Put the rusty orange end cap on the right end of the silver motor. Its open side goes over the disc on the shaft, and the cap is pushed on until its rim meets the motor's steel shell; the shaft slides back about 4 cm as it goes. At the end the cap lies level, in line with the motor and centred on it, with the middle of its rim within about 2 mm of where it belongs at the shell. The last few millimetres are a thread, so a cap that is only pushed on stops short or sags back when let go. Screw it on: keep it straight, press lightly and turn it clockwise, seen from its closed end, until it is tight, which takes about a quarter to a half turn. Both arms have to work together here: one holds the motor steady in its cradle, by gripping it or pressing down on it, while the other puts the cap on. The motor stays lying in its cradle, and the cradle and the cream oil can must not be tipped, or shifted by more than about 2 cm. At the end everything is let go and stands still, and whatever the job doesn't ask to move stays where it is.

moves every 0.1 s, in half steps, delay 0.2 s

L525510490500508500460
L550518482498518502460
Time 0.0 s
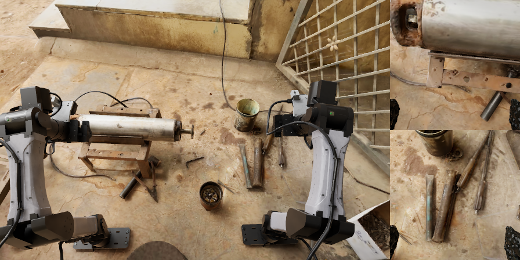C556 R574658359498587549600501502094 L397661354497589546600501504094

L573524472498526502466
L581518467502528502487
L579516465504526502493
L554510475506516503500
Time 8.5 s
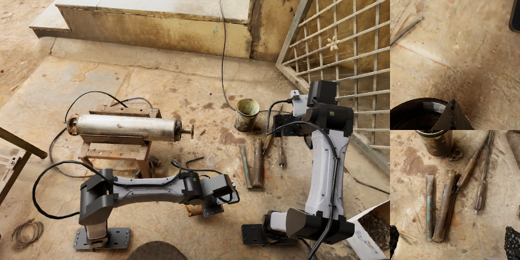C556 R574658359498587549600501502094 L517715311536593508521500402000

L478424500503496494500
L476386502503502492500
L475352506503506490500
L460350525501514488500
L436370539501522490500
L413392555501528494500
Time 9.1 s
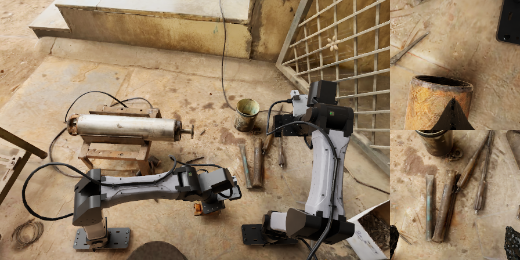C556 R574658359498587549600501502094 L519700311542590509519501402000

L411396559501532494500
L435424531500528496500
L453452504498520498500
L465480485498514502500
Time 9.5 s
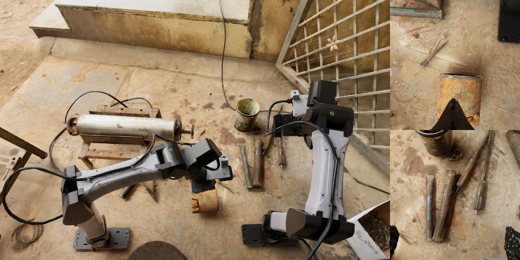C556 R574658359498587549600501502094 L512684322549587506509501400000

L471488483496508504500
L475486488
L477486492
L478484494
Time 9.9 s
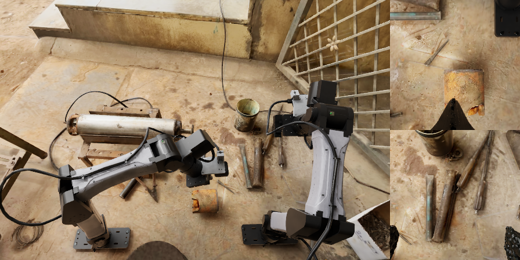C556 R574658359498587549600501502094 L509681323549587502502501400000

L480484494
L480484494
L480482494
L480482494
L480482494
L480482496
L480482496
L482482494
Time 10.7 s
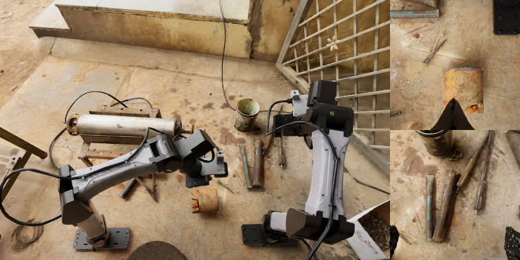C556 R574658359498587549600501502094 L509682322548588501502500400000

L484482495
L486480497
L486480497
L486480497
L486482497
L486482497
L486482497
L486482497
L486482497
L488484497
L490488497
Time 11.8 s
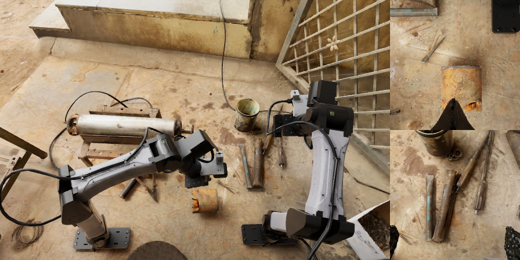C556 R574658359498587549600501502094 L508681322548588501501500400000

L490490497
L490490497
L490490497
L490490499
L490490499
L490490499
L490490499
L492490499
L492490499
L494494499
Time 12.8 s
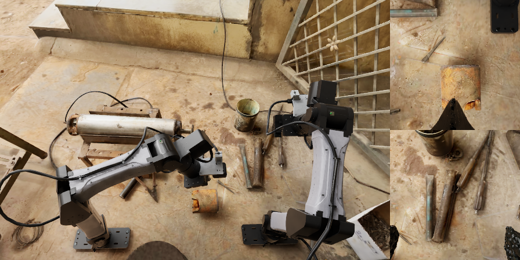C556 R574658359498587549600501502094 L507680321548587500501500400000

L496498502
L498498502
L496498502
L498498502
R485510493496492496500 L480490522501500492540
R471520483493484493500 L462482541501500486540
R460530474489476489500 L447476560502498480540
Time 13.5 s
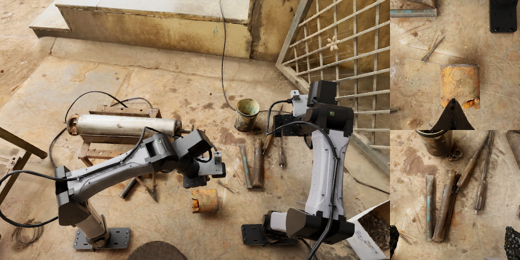C556 R574658359498587549600501502094 L507679321549587500501500400007

R453530466489472485500 L444478565502500478540
R453526460491470483500 L453484562500506478540
R471514465495478486500 L474496540499508484530
R475516466495480486500 L475496538500510482513
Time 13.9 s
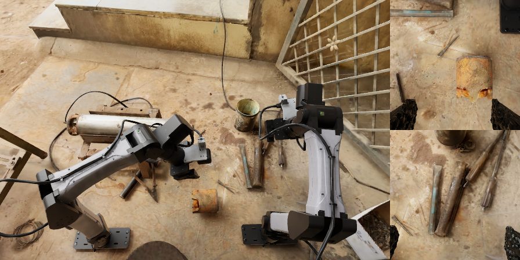C556 R567664357495590543599499514094 L497674331556583503505500400072

R471522465491478485500 L470494542500510480505
R459530458489472483500 L457486555500508476500
R473518466493480487500 L468488543502506480500
R477518462491480485500 L471490538502508480500
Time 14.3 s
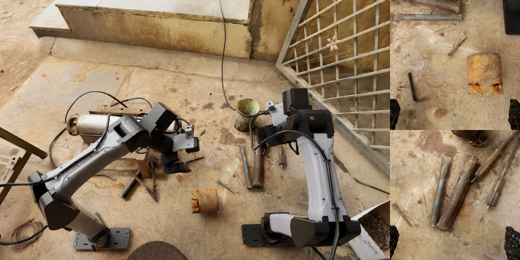C556 R562666354495591540597495524094 L492672337562579501503499400093

R475520462491478485500 L469488539500510478500
R464530453487472483500 L457486553498508476500
R478524458489480485500 L468492541500506482500
R480522458489480485500 L473496538498510482500
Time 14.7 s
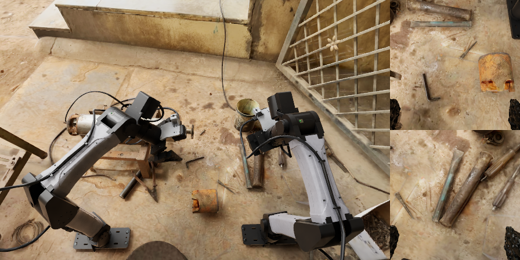C556 R555670351495593536593491536094 L485668346569572503503500400093

R480522458489480485500 L470498544496512480500
R470530453487474483500 L455498560494508477500
R481524460489482485500 L466508545491506483500
R483524462489484485500 L471510538492510481500
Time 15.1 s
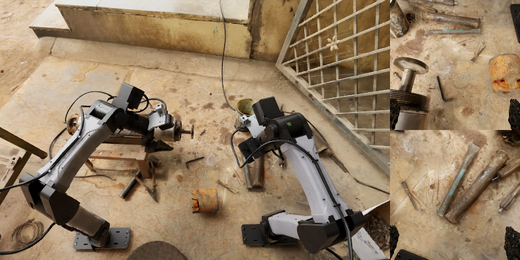C556 R547674347496595531586488550094 L476664356577564505504503400093

R481526462487482483500 L469510539492512479500
R472534455486478481500 L455510556492510475500
R483530464487484485500 L462516545490506481500
R485532467485486483500 L467516539490508481500
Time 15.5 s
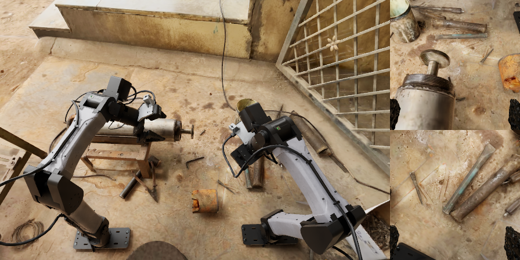C556 R541677343496596528578485561094 L469663364582557505503504400093

R483532466486484481500 L465510539490508479500
R471538461484478479500 L455508552490508475500
R487532467486484481500 L460516541488504479500
R481536462484480479500 L483520515485506485500
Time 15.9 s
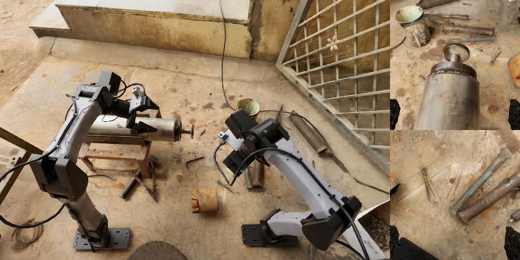C556 R535681340498597523569484570094 L462663374587550505502506400093

R472540457484474477500 L503516492485508489500
R475538460484476479500 L509510491487506493500
R476542458484476477500 L506514495485504493500
R471542459484472477500 L506520497484502495500
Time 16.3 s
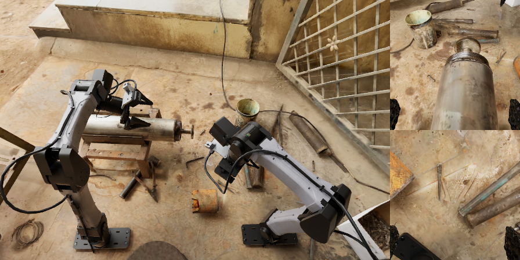C556 R527686336502598518558485580094 L457663378589545504501507400093

R475534462486476479500 L506520499482502494500
R471538461484472477500 L506522499482502494500
R465540461484470477500 L506520499482502494500
R473532466488474481500 L506522499484502495500
